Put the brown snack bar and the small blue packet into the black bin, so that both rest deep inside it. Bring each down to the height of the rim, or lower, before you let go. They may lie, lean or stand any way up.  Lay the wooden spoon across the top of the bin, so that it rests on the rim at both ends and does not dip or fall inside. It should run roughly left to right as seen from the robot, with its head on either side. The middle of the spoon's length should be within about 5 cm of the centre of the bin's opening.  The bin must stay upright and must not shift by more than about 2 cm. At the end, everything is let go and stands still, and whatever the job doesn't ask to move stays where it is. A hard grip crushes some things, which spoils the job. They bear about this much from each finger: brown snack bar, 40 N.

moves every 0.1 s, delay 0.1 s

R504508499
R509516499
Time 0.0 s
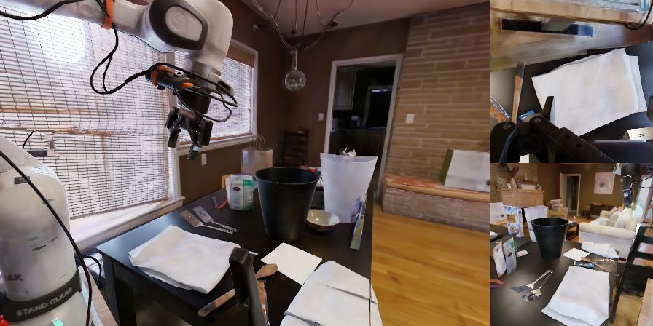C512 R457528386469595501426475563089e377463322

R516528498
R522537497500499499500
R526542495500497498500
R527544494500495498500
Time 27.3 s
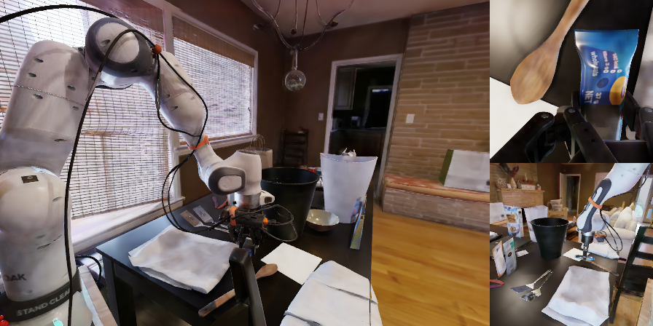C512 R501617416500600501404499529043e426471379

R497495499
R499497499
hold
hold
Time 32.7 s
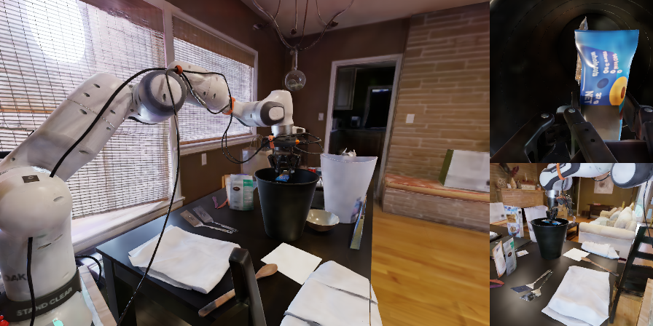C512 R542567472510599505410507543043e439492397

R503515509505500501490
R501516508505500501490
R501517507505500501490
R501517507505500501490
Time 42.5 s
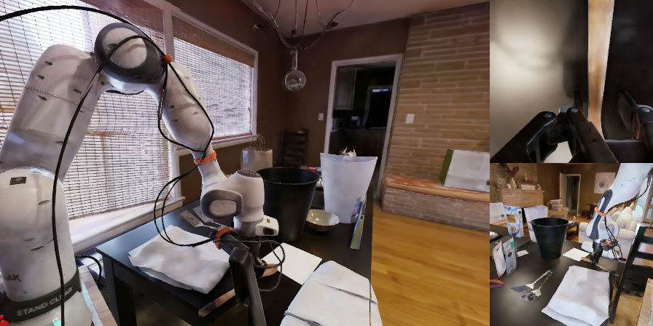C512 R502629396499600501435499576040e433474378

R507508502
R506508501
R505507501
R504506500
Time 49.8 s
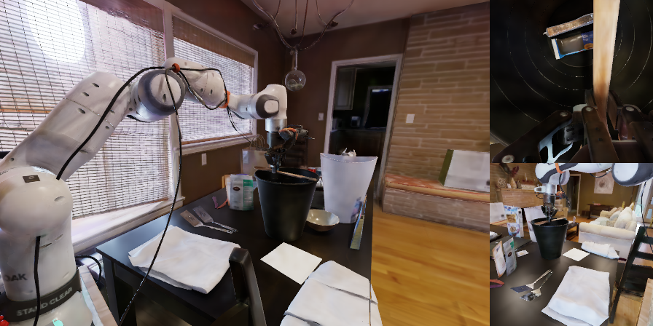C512 R533561478504600504433506426018e438491397

R503493498500503500490
R502494497500503500490
R502493497500503500490
R502495497500503500490
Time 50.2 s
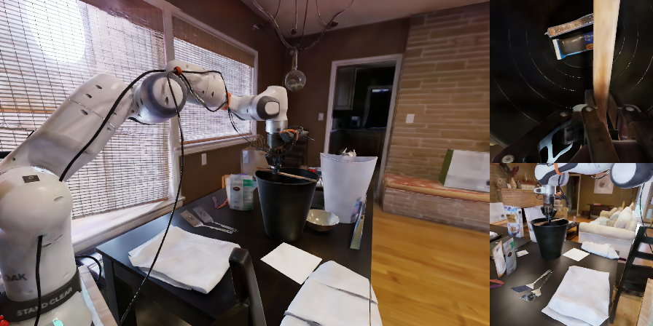C512 R534562478504600504433506426018e439492398

R502497497500503500490
R502497497500503500490
R502497497500503500490
R502497497500503500490
R502497497500503500490
R502497497500503500490
R501497497
R501497498
R500497499
R499497499
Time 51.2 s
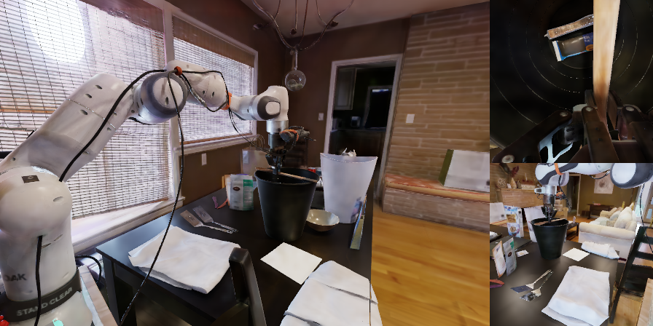C512 R534562478504600504431506428018e439493397

R499497500
R499497500
R499497500
R499497500
R499497500
R499497500
R499497500
R499497499
R499498499
R499499499
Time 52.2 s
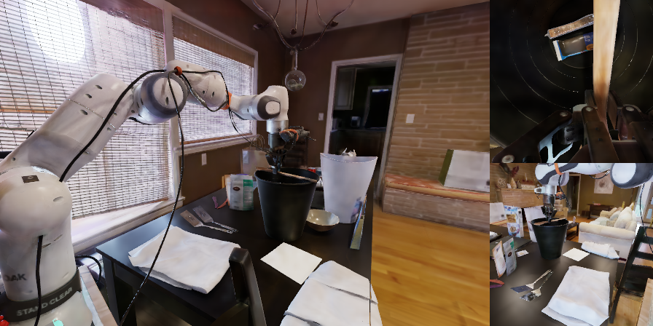C512 R534562478504600504431506428018e439493397

R499499498
hold
R500499499500500500537
R500499499500500500537
R500499499500500500537
R500500499500500500527
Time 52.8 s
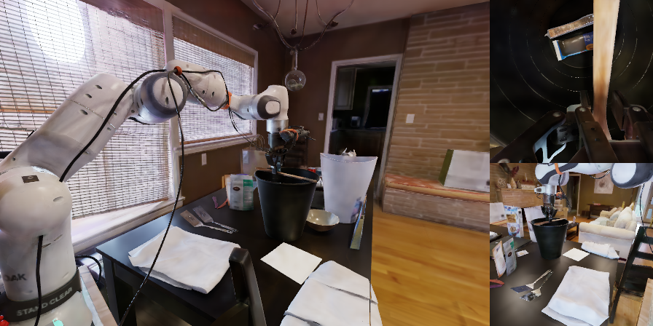C512 R534562478504600505431506428032e439492397

R500495499500500500525
R500489499500500500515
R500479499500500500518
R501470500500500500511
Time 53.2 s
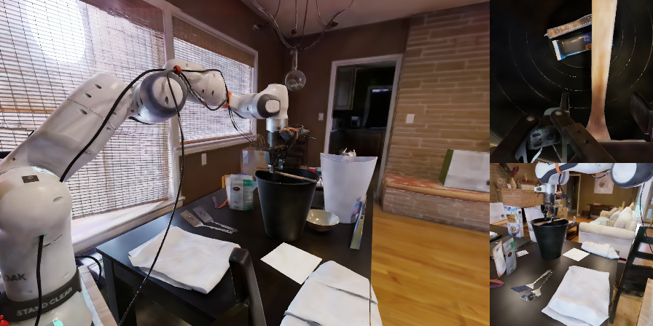C512 R534560478504600504431506428063e439492397

R502462500500500500524
R503458500500501500515
R504456501500501499515
R505457503500501499505
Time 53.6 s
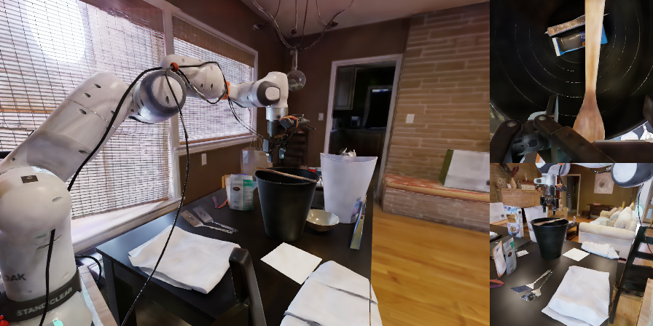C512 R533550477503600504432505427083e439492396

R506473505
R508490507
R509505508
R509511508
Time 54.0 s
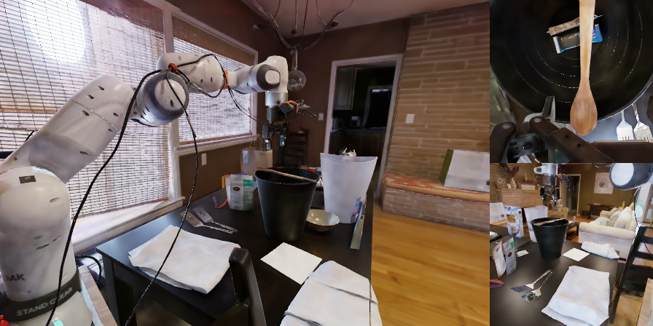C512 R532536476504600504431505428089e441494397

R507510507
R506506506
R503500505
R501495503
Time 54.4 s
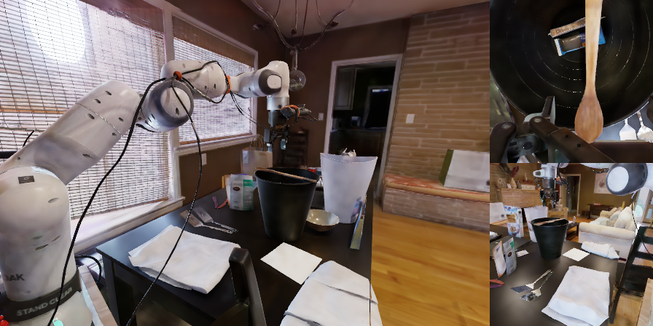C512 R534540477504600503431505428089e443498398

R499494502
R498495501
R498499500
hold
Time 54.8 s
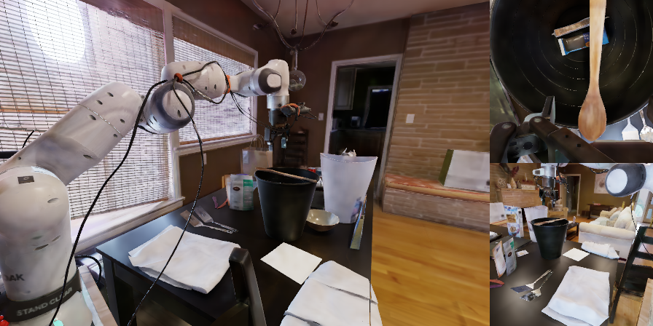C512 R534539478505600504431506428089e444499398

R498502499
R498502499
R498502499
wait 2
R499498501
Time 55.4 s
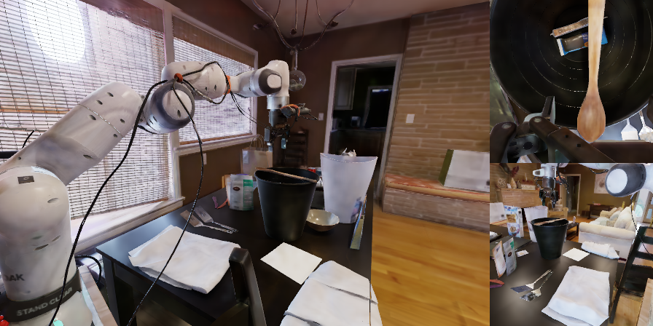C512 R534540478504600503431505428089e444499398

R499497501
R499497501
R499498501
hold
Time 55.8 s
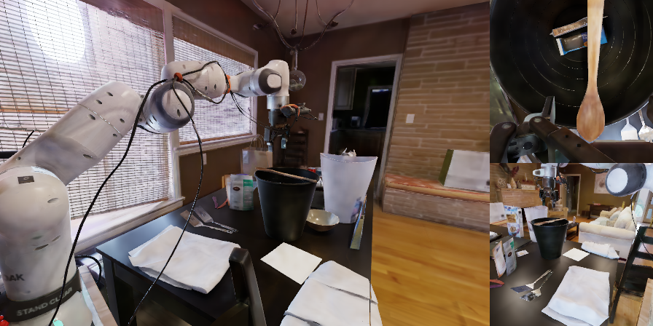C512 R534539477504600503431505428089e444499398

hold
R501501502
R502501502
R501501502
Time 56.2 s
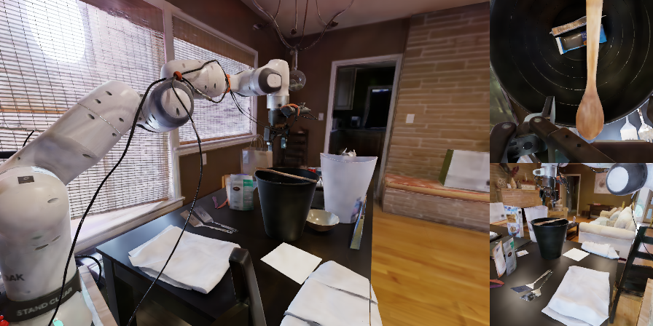C512 R534539477504600504431505428089e444498398

R501501501
hold
hold
hold
hold
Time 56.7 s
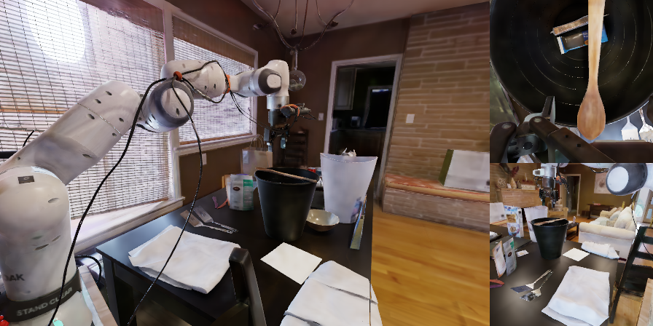C512 R534539478504600504431506428089e444498398

hold
hold
hold
hold
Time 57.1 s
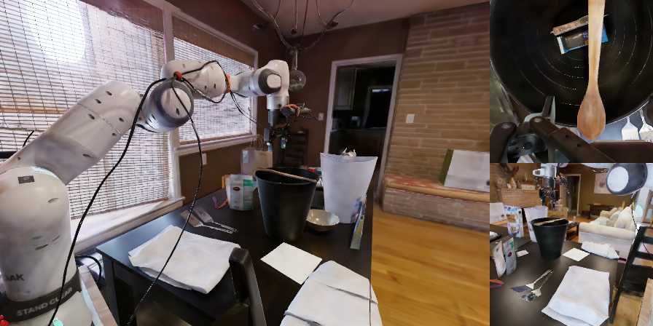C512 R534539478504600504431506428089e444498398

hold
hold
hold
hold
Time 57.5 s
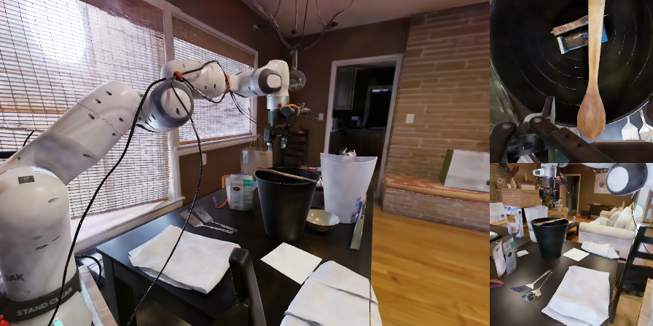C512 R534539478504600504431506428089e444498398

hold
hold
hold
hold
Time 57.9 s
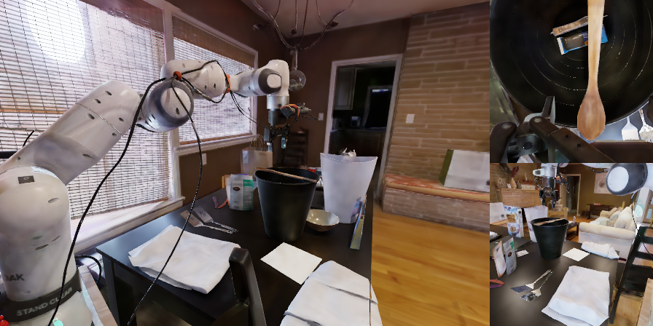C512 R534539478504600504431506428089e443498398

done
